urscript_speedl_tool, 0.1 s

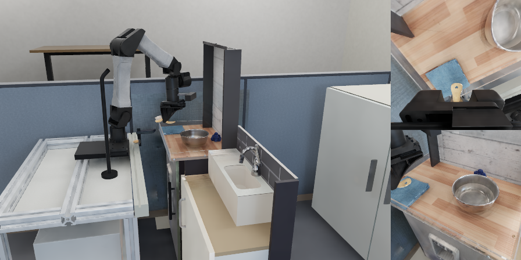R -140 427 1436, 4 100 -5, -27 -4 -96, 16. Camera 486, 0 32 95, 100 0 0

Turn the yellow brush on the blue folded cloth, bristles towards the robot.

speedl(in_tool([0.033, -0.011, 0.005, 0.05, 0.00, -0.65]), a=5)
rq_move(222)
